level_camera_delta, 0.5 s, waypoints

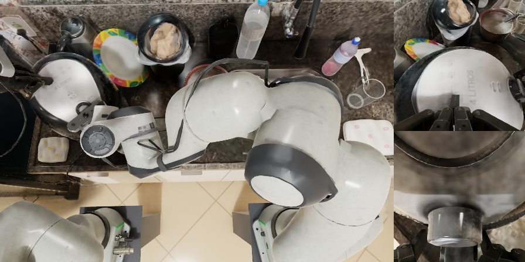R -312 838 240, -28 91 31, 73 -1 68, 76. L -435 653 348, 47 81 36, 60 1 -80, 1. Camera 974, 0 96 29, 100 0 0

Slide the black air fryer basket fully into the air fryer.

R542449473498501499511 L493486495499501501499
